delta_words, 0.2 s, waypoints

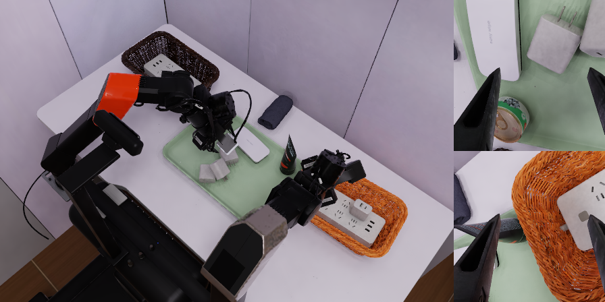R 244 933 538, 43 65 63, 37 51 -78, 62. L -10 1005 684, 43 90 7, -72 39 -57, 62. Camera 1115, 0 84 55, 100 0 0

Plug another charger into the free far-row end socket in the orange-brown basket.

R left 40 up 35 tipaway 9 ccw 6 tipleft 2 open 1 L right 2 down 26 away 2 tipaway 5 cw 8 tipleft 5 open 1
